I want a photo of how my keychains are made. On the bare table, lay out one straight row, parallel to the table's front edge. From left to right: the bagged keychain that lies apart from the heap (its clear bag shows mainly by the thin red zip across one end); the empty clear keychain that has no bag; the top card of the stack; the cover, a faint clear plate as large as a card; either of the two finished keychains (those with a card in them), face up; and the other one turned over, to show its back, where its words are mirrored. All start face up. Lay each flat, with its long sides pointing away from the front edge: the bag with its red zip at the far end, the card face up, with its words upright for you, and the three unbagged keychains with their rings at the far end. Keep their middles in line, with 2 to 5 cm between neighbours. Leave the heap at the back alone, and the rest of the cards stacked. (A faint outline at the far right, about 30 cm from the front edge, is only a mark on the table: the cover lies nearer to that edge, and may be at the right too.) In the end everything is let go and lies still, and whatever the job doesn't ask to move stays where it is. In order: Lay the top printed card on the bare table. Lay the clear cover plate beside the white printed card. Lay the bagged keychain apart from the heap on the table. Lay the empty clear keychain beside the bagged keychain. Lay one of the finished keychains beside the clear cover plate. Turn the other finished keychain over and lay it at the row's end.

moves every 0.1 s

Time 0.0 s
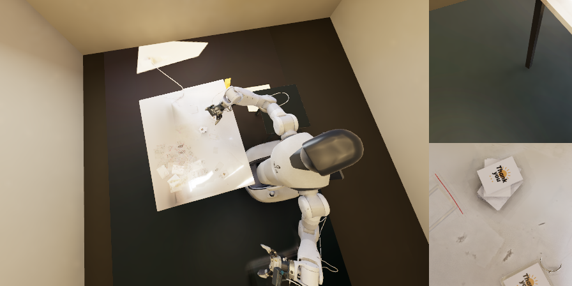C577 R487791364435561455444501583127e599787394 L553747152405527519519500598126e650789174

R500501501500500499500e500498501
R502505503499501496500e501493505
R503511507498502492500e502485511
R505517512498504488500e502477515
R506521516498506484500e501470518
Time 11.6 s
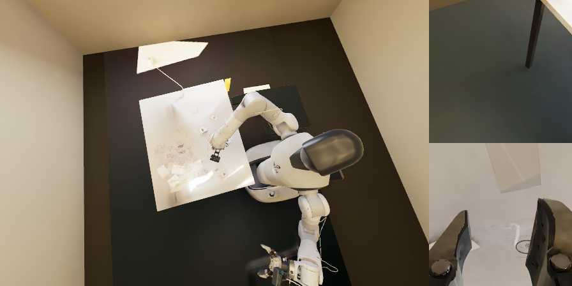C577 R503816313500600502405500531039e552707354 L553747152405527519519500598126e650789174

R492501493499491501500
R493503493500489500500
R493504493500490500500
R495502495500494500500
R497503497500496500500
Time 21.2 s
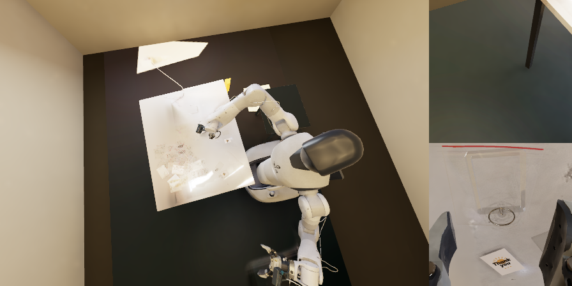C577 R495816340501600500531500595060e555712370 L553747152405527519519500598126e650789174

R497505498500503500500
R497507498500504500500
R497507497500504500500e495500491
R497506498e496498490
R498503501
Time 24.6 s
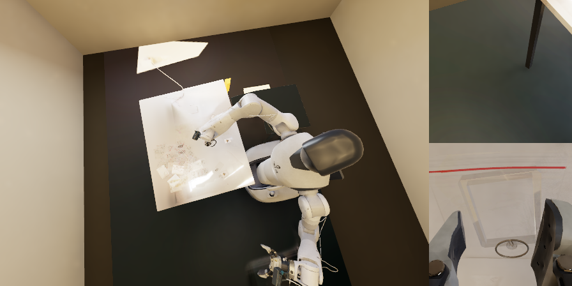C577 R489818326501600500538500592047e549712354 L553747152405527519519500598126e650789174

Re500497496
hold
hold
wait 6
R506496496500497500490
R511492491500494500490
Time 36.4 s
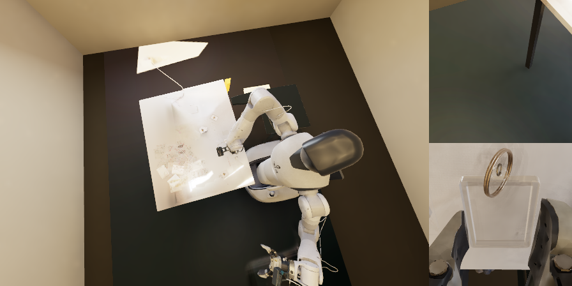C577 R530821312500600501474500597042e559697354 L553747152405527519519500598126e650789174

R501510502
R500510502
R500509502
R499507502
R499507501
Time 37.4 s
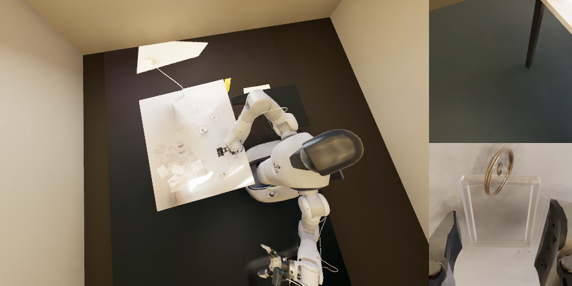C577 R531827313501600500475500597052e556701354 L553747152405527519519500598126e650789174

R498501502
hold
hold
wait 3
R500495500
R500490500
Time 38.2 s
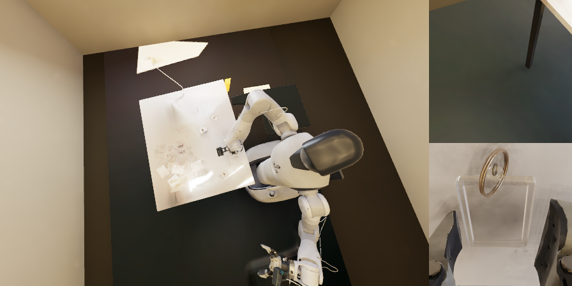C577 R531826313501600501475500597052e557700353 L553747152405527519519500598126e650789174

R497480492
R496474484500498500500
R491479473500496501500
R488486467500497501500
R490490465500497501500
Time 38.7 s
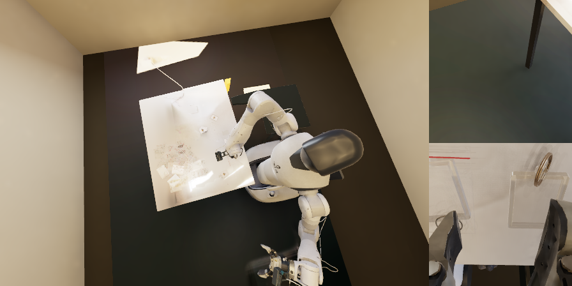C577 R528817302501600501471499596052e558697348 L553747152405527519519500598126e650789174

R493494475
R493498474500497500500
R492500469500497500500
R490500463499497500500
R494500476
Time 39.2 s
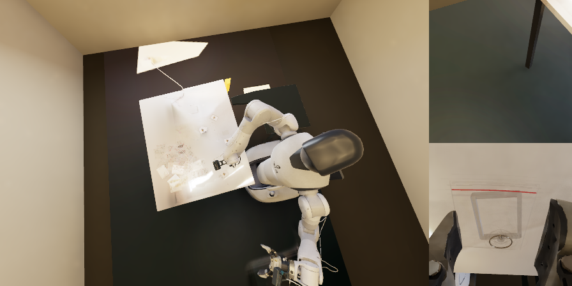C577 R523816288501600501467500594052e555700337 L553747152405527519519500598126e650789174

R494500476500498500500
R492500469500497500500
R491499463500496500500
R494500476
R494502479500498501500
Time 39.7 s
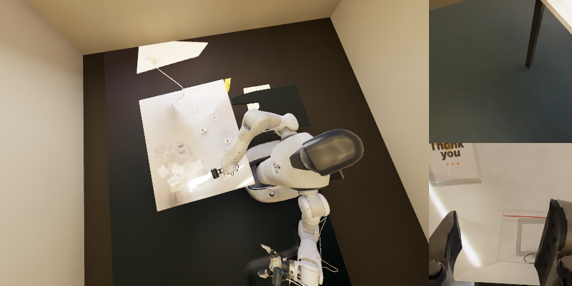C577 R520816275501600501463499593052e552704327 L553747152405527519519500598126e650789174

R495503480500498500500
R496503480
R496503484499498500500
R497502486
R499501492
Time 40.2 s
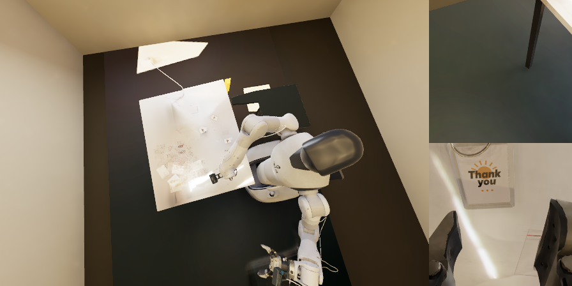C577 R518817267501600501461500592052e551707321 L553747152405527519519500598126e650789174

R499503494500499500500
R499504494
R500505494500499500500
R500505494
R499506494500498500500
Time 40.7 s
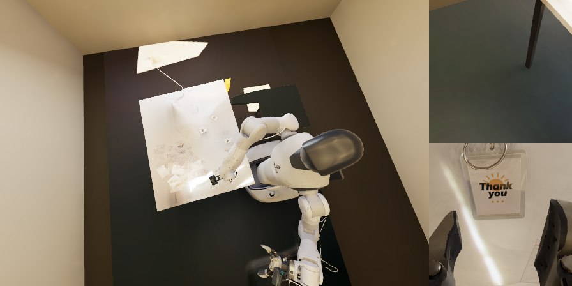C577 R517819264501600501459500591052e551709319 L553747152405527519519500598126e650789174

R499505495
R500502498
hold
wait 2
R501508501500498500500
R502516501500496500500
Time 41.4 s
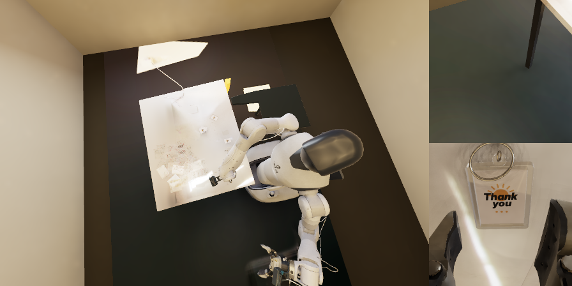C577 R517822264501600500456500590052e550711318 L553747152405527519519500598126e650789174

R503516502
R502511501
R501507500
R501505500
R500502500500500500474
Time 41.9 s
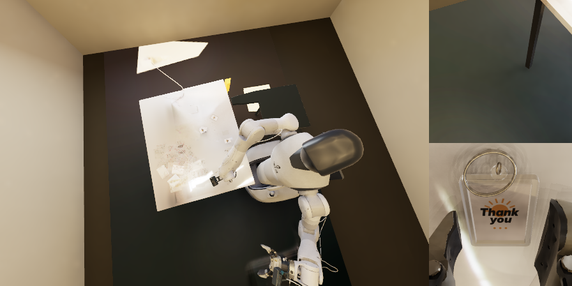C577 R517826264501600501455500589047e549713317 L553747152405527519519500598126e650789174

R500501500500500500474
R500501499500500501484
R500501499500500500485
R500500500500500500485
R501501500500500500485
R500495500
R500490500
R500479500
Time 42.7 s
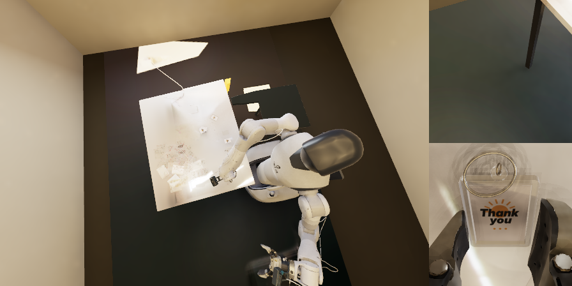C577 R517824264501600501455500589042e549712317 L553747152405527519519500598126e650789174

R500470499
R499479499
R499492499
hold
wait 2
R500494508
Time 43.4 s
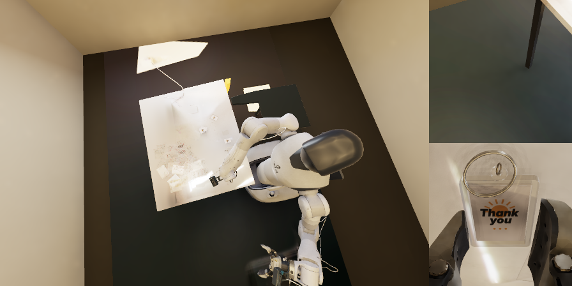C577 R517818265501600501455500589042e551708319 L553747152405527519519500598126e650789174

R500490516
R498493527500502500490
R499498535
R499500538500502501490
R500499526
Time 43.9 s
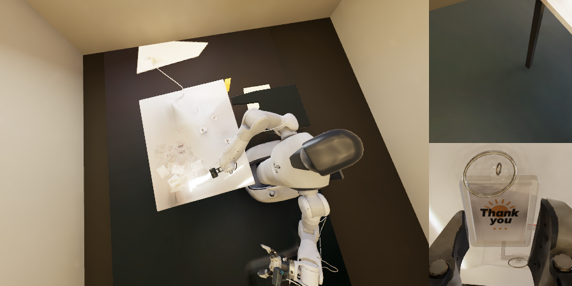C577 R517816279501600501458500591042e553703330 L553747152405527519519500598126e650789174

R500499527500502500490
R499500532
R498500538501502500490
R499500526
R499500526500502500490
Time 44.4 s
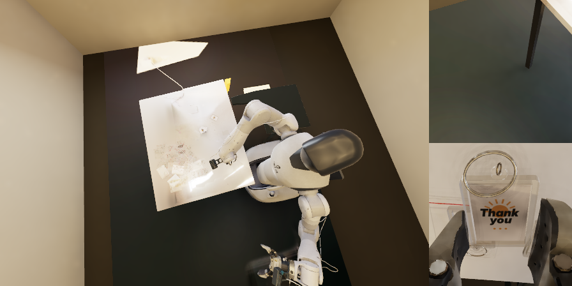C577 R517816293501600501460500592042e554700339 L553747152405527519519500598126e650789174

R499500532
R499500538500502500490
R500499526
R499499526500502501490
R499500532
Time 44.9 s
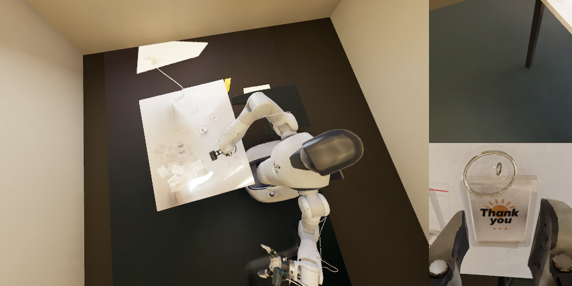C577 R517816309501600501462500593042e557698349 L553747152405527519519500598126e650789174

R499500538500503500490
R500500527
R500499527
R500500532500502500490
R499500537500503500490
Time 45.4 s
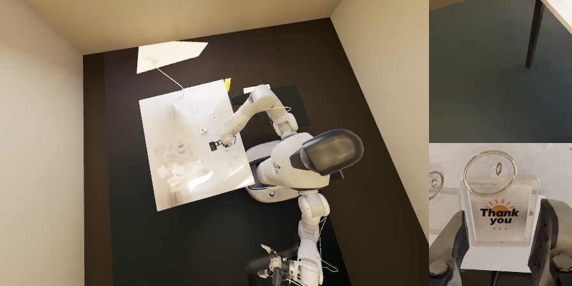C577 R517816325501600501466500594042e562697358 L553747152405527519519500598126e650789174

R500500526
R500499527500502500490
R500499533
R500500538500503500490
R500500526
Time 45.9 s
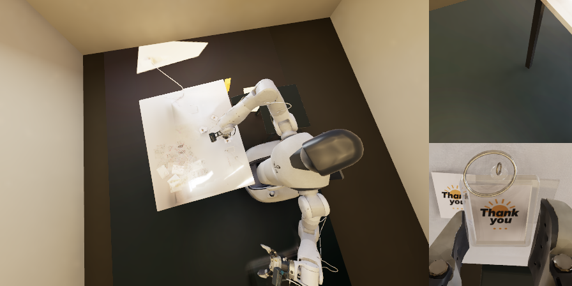C577 R517816340501600500469500595042e566696367 L553747152405527519519500598126e650789174

R500500527501502500490
R499499532500502500490
R499499538e511504520
R498499528500502501490e509504515
R498500526500503501490
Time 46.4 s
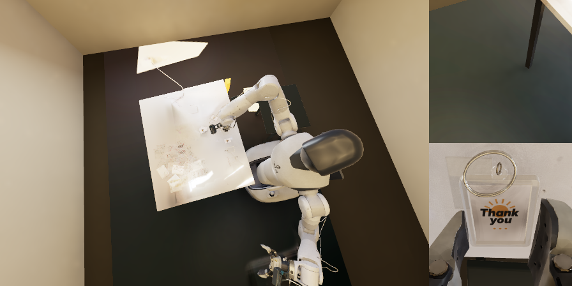C577 R517816355501600500471500596042e570698373 L553747152405527519519500598126e650789174

R498499531500503500490
R499499531
R498508520
R499514512500502501490
R501516509
